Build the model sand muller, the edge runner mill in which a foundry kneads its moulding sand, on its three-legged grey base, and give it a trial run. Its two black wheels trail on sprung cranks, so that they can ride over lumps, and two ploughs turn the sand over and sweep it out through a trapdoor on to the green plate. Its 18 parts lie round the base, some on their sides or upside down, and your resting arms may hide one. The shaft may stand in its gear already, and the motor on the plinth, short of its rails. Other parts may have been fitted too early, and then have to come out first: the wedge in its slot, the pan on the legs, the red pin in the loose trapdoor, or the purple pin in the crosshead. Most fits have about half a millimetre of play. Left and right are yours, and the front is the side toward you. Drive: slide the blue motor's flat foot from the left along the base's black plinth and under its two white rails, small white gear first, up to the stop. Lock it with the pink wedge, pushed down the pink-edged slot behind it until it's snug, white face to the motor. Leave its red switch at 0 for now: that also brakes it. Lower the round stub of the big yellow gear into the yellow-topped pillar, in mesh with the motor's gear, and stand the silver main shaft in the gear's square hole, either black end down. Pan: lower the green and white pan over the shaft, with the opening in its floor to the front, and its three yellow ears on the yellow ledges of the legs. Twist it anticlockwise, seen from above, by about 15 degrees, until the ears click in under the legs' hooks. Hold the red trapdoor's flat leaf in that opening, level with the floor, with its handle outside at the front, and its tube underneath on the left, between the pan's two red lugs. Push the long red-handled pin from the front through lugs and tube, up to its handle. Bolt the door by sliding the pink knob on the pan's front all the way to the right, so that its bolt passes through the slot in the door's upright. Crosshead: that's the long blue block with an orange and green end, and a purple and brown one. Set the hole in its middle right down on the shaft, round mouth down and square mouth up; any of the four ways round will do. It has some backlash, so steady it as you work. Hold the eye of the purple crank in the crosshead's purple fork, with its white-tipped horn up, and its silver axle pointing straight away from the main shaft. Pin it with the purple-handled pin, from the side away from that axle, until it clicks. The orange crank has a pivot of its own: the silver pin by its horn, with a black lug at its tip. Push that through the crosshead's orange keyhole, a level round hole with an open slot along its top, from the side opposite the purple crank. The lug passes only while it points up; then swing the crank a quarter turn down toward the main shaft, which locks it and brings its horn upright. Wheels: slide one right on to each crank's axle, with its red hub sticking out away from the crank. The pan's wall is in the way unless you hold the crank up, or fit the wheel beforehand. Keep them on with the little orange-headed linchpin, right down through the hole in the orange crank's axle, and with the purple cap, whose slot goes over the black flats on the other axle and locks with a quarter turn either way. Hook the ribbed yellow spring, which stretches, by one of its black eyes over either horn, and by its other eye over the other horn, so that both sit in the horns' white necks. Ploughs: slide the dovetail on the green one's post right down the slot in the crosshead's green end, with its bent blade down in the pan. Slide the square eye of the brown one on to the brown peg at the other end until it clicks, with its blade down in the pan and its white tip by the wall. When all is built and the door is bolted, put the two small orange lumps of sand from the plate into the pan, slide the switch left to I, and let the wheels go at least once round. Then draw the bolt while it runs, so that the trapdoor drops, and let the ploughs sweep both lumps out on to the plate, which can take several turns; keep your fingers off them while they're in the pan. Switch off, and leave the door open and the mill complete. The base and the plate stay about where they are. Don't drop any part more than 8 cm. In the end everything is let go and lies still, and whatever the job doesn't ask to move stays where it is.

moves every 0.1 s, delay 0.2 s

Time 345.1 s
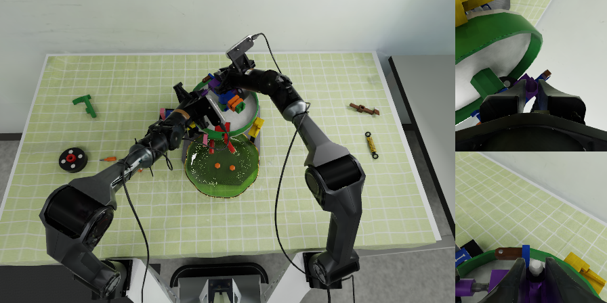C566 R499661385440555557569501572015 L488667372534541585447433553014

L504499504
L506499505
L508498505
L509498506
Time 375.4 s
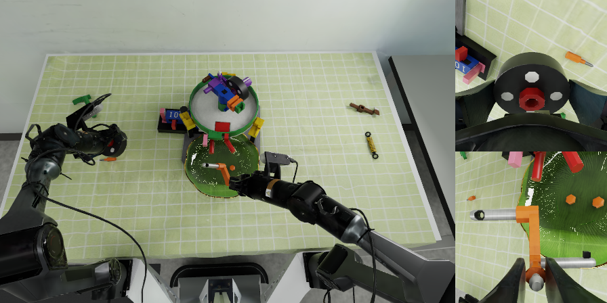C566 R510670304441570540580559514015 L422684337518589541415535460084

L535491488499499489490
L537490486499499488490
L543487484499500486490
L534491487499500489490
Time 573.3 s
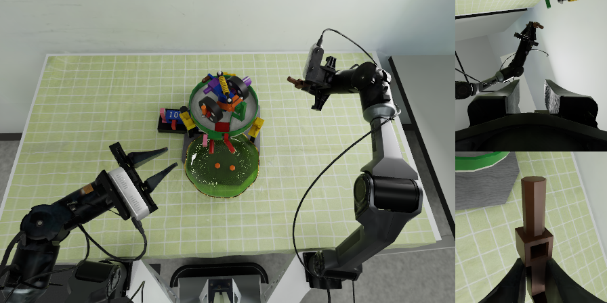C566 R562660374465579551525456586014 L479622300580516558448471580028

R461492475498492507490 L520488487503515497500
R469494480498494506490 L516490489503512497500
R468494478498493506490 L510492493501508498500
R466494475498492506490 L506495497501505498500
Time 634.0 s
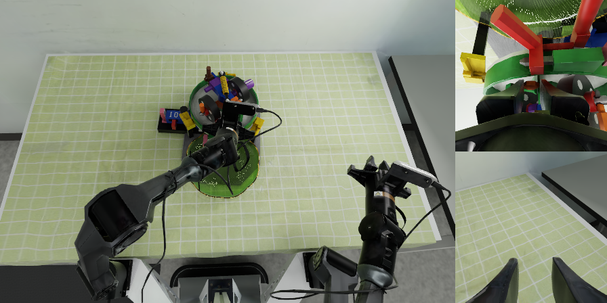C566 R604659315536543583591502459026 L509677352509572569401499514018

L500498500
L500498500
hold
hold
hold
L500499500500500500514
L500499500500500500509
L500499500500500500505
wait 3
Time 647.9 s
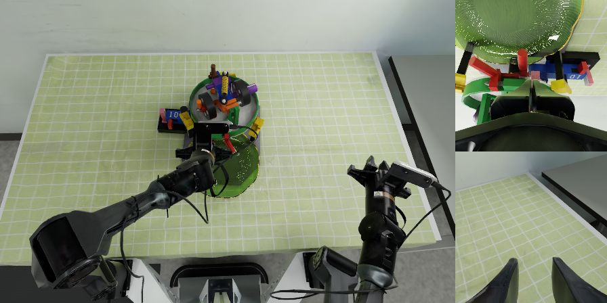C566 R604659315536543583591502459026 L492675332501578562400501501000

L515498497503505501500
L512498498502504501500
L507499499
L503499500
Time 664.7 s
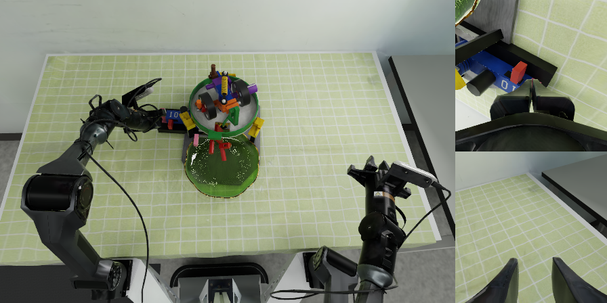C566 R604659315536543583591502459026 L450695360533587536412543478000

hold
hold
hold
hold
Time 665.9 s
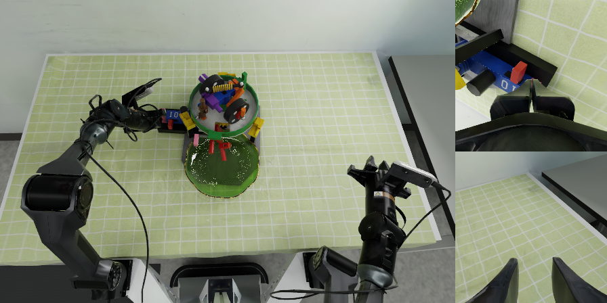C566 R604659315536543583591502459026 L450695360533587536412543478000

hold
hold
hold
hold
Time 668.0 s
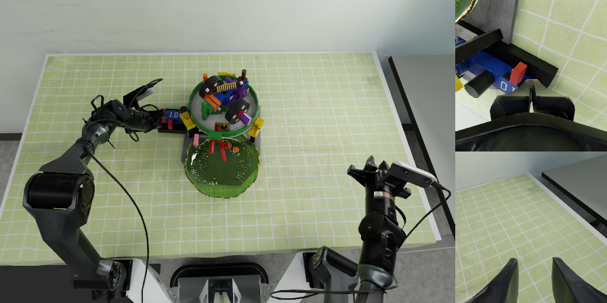C566 R604659315536543583591502459026 L451697361533587536412543477000

L503507503
L504507503
L504508504
L504508504
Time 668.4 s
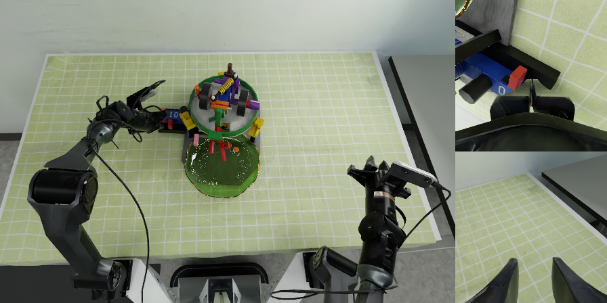C566 R604659315536543583591502459026 L452700362533587536413543477000

L503507503
L502505502
L501502501
hold
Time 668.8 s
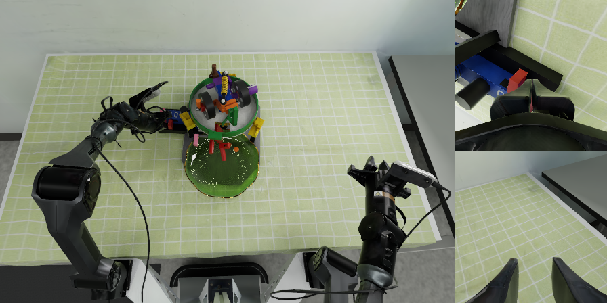C566 R604659315536543583591502459026 L454702363533587536413543477000

hold
hold
L503501500
L506501500
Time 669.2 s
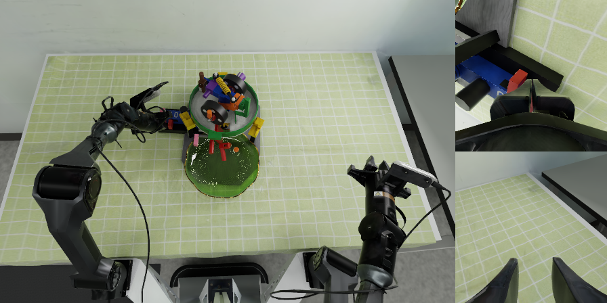C566 R604659315536543583591502459026 L454703364533587536413543477000

L507500500
L508500499
L507500499
L508501499
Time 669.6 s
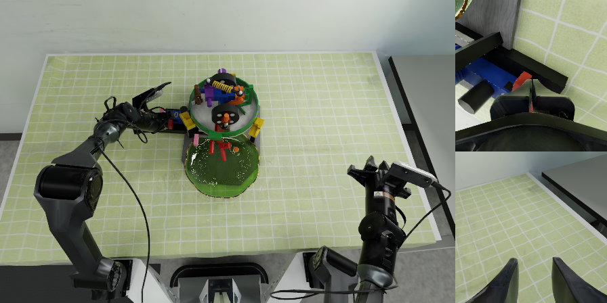C566 R604659315536543583591502459026 L455703364533587537412543478000

L509501498499501500500
L510501498
L509501498
L511501496
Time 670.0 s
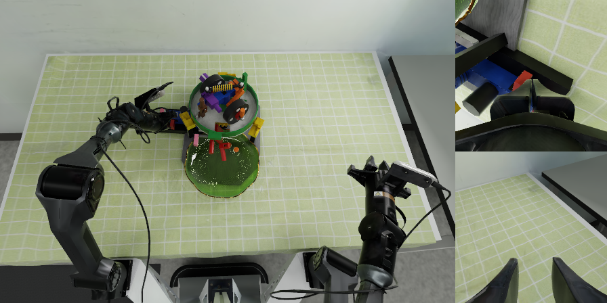C566 R604659315536543583591502459026 L457703364533587537412543478000

L514500495499502499500
L514500495
L514500495
L514500495
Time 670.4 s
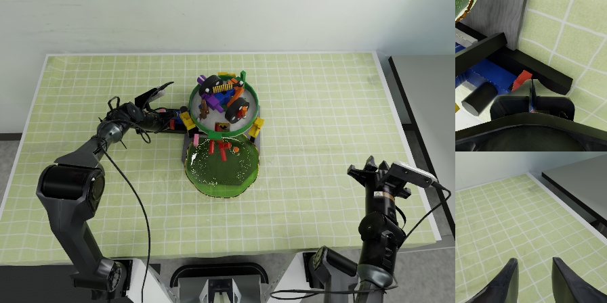C566 R604659315536543583591502459026 L457703364533587537412542478000

L514500495
L514500495
L514500495
L514500495
L514500495
L514500495
L513500496
L512500497499501499500
L514500496
L516500494498502498500
L516500495499502499500
L516500495499502499500
L516500495499502498500
L516500495499502498500
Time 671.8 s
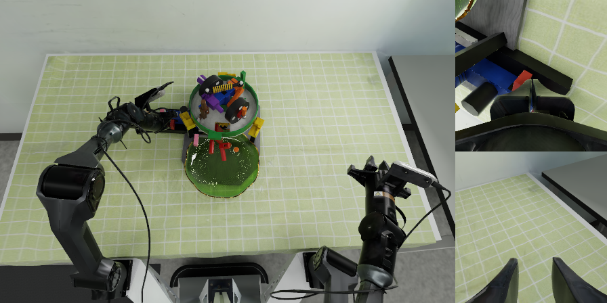C566 R604659315536543583591502459026 L457703364532587537412542477000

L516500495499503499500
L516500495499502498500
L516500495498502498500
L516500495499502498500
L515500495
L514500496499502499500
L516500495
L519500494498502498500
L518500494499503498500
L518500494499503498500
L518500494499503499500
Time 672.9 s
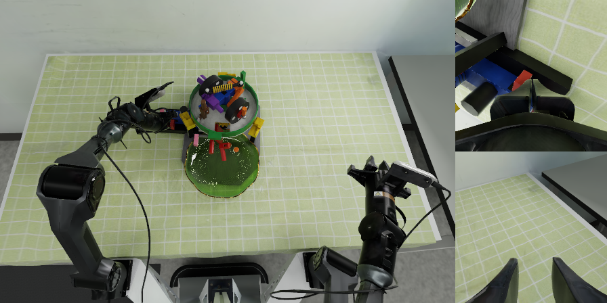C566 R604659315536543583591502459026 L457703364532587537412542477000

L518500494499502498500
L518500494498502498500
L518500494499503499500
L518500494499503498500
L518500494499503498500
L511500496499502499500
L504500497499501500500
L499498498
L494496498500501500500
L491486493
L488477489
L487465486
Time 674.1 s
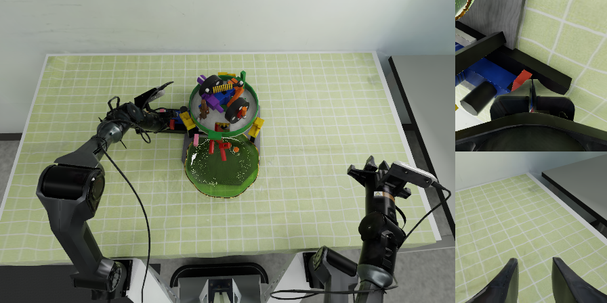C566 R604659315536543583591502459026 L457703364532587537412542477000

L486460483
L486456482
L487451484
L490465489
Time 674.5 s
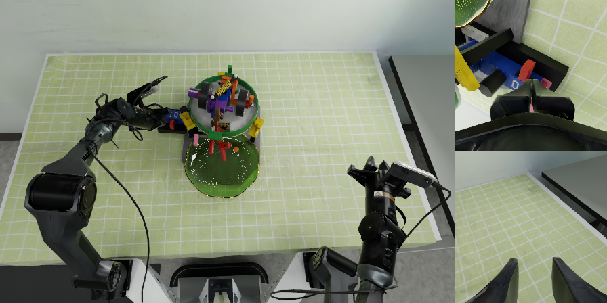C566 R604659315536543583591502459026 L454692361533587538412543479000

L493481492
L494494494
L495498495
L495497496
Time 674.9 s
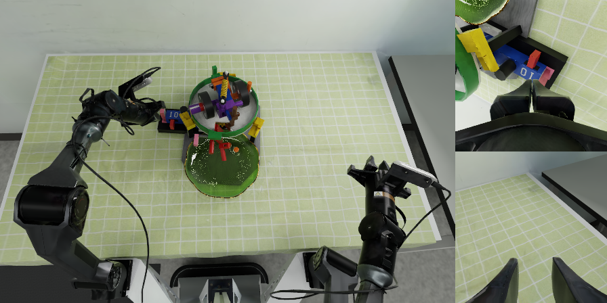C566 R604659315536543583591502459026 L453682359534586538412543479000

L495497496
L496497497
L497498498
L499499499
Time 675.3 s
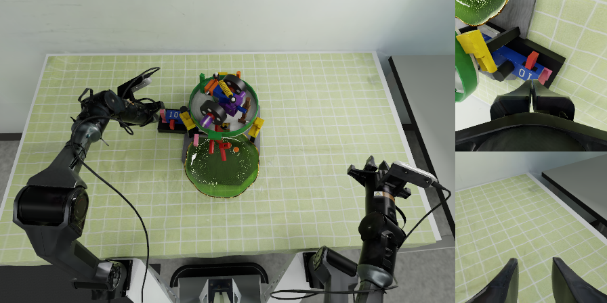C566 R604659315536543583591502459026 L452682358533587537412543478000

hold
hold
hold
hold
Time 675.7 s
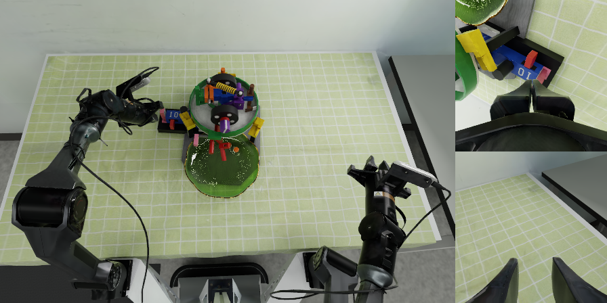C566 R604659315536543583591502459026 L451681358533587537412542478000

hold
hold
hold
hold
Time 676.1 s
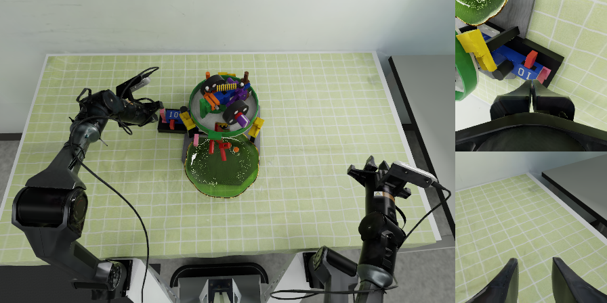C566 R604659315536543583591502459026 L451681358533587537412542478000

hold
hold
hold
hold
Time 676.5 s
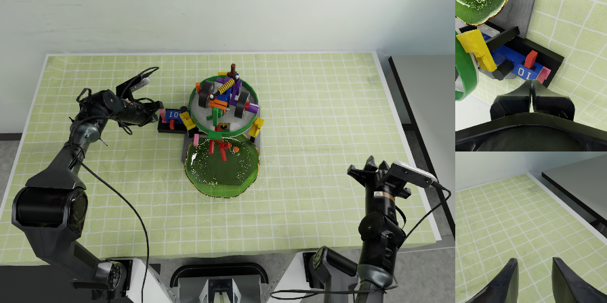C566 R604659315536543583591502459026 L451681358533587537412542478000

hold
hold
hold
hold
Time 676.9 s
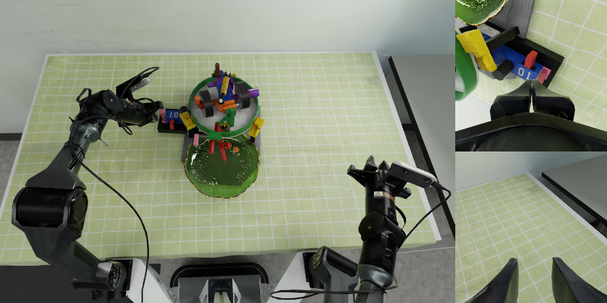C566 R604659315536543583591502459026 L451681358533587537412542478000

hold
hold
hold
hold
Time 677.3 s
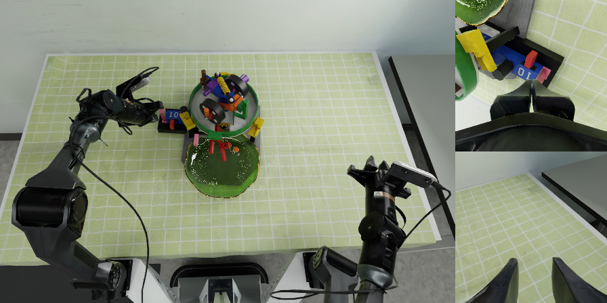C566 R604659315536543583591502459026 L451681358533587537412542478000

hold
hold
hold
hold
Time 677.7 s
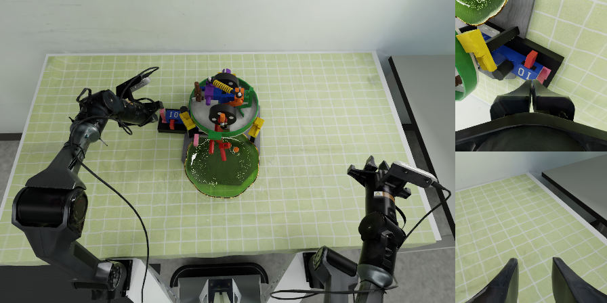C566 R604659315536543583591502459026 L451681358533587537412542478000

hold
hold
hold
hold
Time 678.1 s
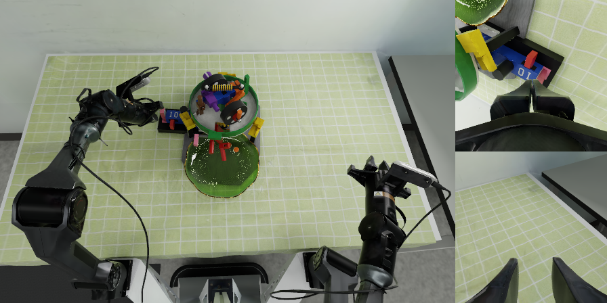C566 R604659315536543583591502459026 L451681358533587537412542478000

hold
hold
hold
hold
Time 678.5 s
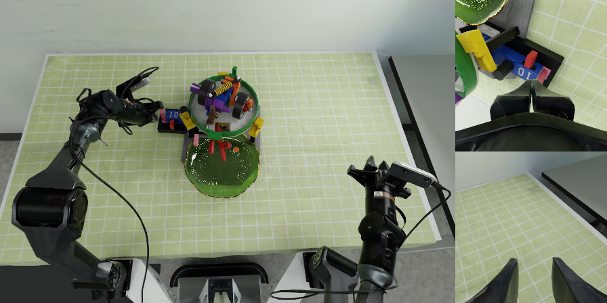C566 R604659315536543583591502459026 L451681358533587537412542478000

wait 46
L501514504495502495500
L501528508490504489500
L502526507491504490500
L503528508491505486500
L504526510492505484500
L506519510494505486500
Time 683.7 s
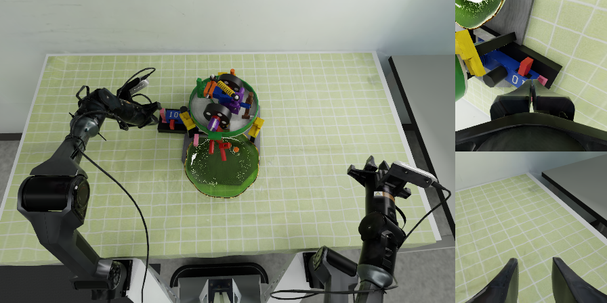C566 R604659315536543583591502459026 L450688359541587529415548476000

L506518509495504488500
L507516508497503489500
L507515508498503489500
L506511506499503492500
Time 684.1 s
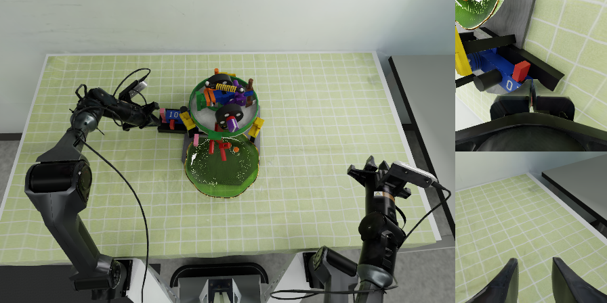C566 R604659315536543583591502459026 L451695362553582522422558475000

L506508505499502495500
L507506504500501497500
L508506504
L509507504
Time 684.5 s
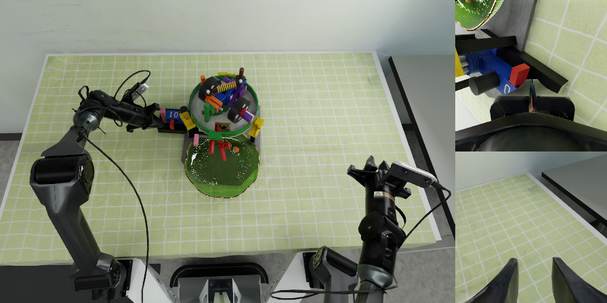C566 R604659315536543583591502459026 L452699363559578519426562476000

L509509504
L510509505
L508508504
L505506504
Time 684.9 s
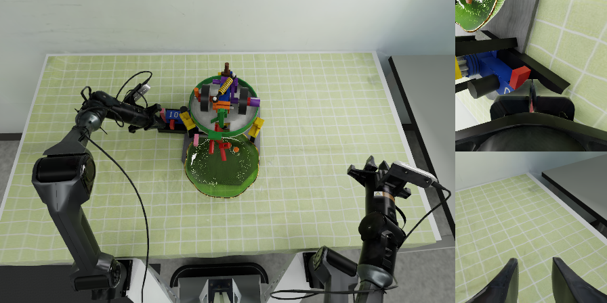C566 R604659315536543583591502459026 L454701363560578519426563476000

L504504504
L504503503
L504503503
L504503503
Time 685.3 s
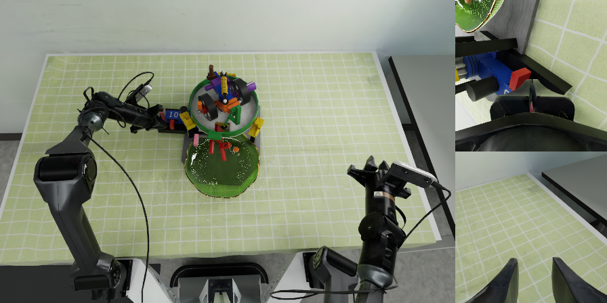C566 R604659315536543583591502459026 L454702364560578518426563476000

L503503503
L501501502
L501499502
hold
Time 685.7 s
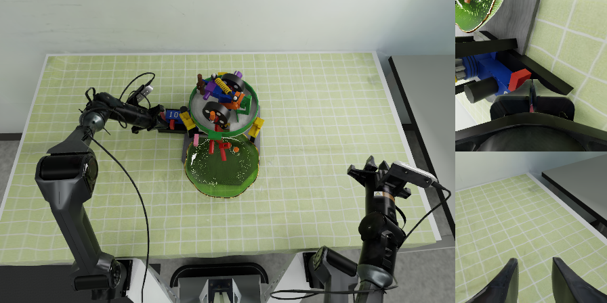C566 R604659315536543583591502459026 L455703364561577518427564476000

hold
hold
hold
L503500500
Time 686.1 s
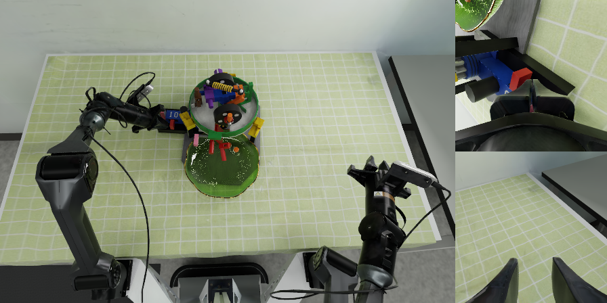C566 R604659315536543583591502459026 L455702364561577519427564476000

L506500499
L507500499
L508500499
L508500498499500499500
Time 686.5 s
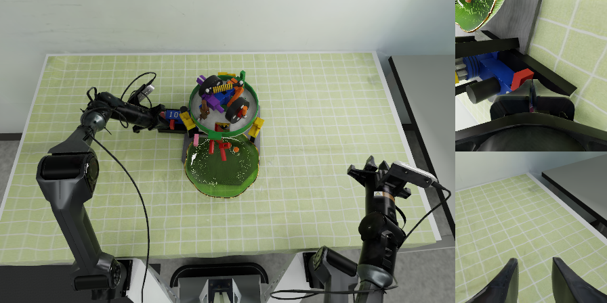C566 R604659315536543583591502459026 L457702365561577519427564477000

L508500497
L510500496
L512499494497501498500
L511499494497501498500
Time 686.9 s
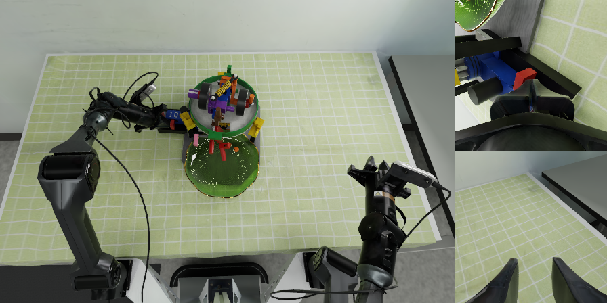C566 R604659315536543583591502459026 L458703365560577520426564477000

L511499493497502498500
L512499492497502498500
L512499492497502498500
L515498491497503497500
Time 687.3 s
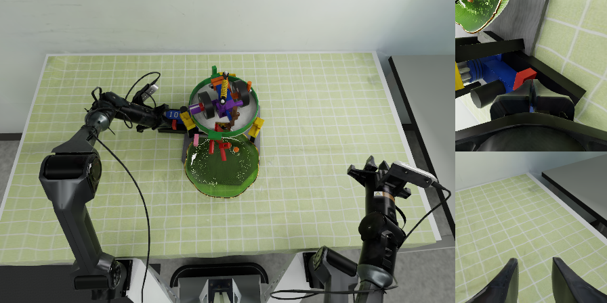C566 R604659315536543583591502459026 L459702365561577520426564477000

L517498489497504497500
L518498489496504497500
L517498489496503497500
L517498489496503497500
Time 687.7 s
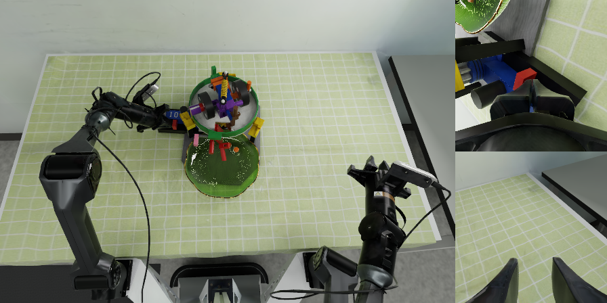C566 R604659315536543583591502459026 L459702365561577520426564477000

L517498489497504497500
L517498489497504497500
L516498489497504497500
L516498489496503497500
L516499490497503497500
L516499490497503497500
L508499493498503498500
L500500496499501499500
L494497498499501500500
L487494499500500501500
L481485496
L474477495
L471466494501500501530
L469459494501499501530
L470455493501499502520
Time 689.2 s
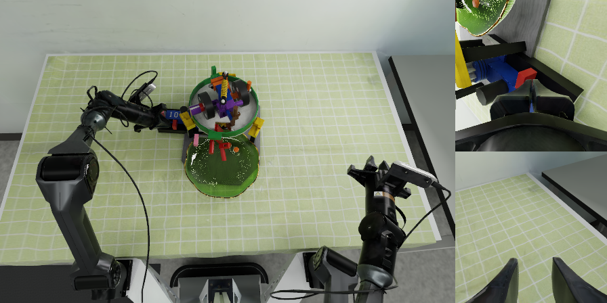C566 R604659315536543583591502459026 L457699364562576518427565478005

L471453492
L478467494
L484482496
L488494498
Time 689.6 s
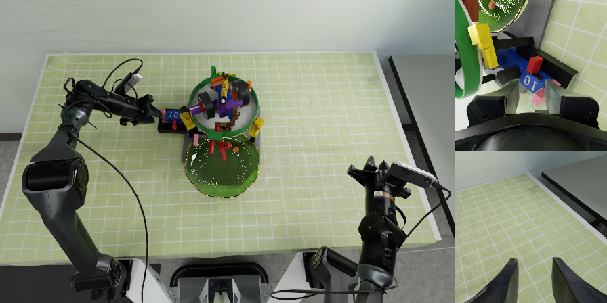C566 R604659315536543583591502459026 L450685362562576519427565478030

L489498498
L490497499
L490498499
L492497499
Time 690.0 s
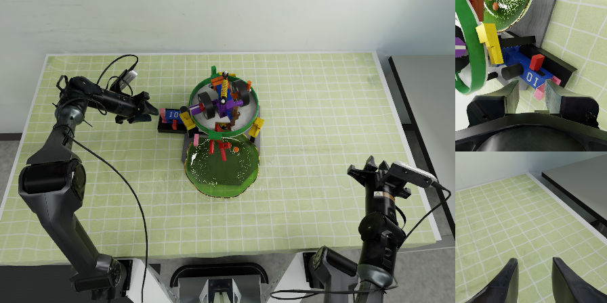C566 R604659315536543583591502459026 L449683362562576519427565478030

L494497500
L497498500
hold
hold
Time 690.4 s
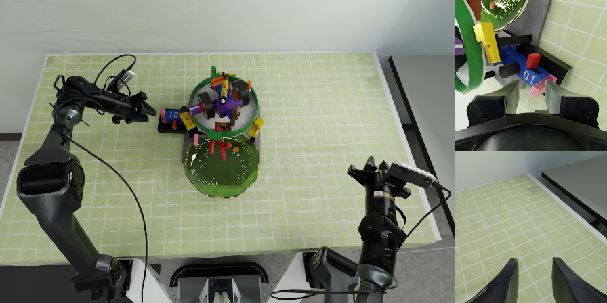C566 R604659315536543583591502459026 L447682361561577519426564478030

hold
hold
hold
hold
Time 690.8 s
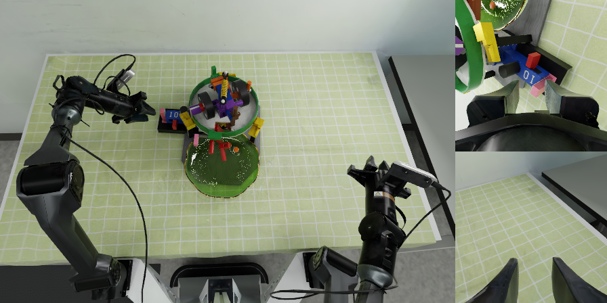C566 R604659315536543583591502459026 L447682361561577519426564478030

hold
hold
hold
hold
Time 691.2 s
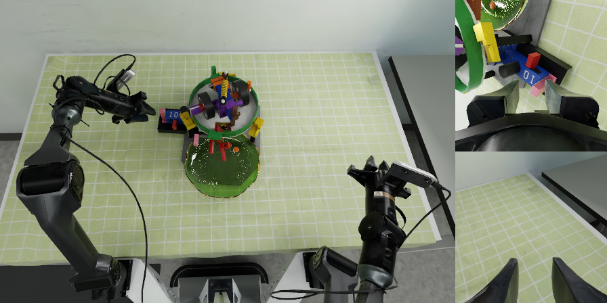C566 R604659315536543583591502459026 L447682361561577519426564478030

hold
hold
hold
hold
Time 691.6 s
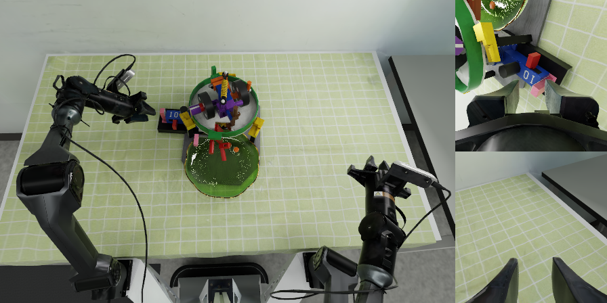C566 R604659315536543583591502459026 L447682361561577519426564478030

done
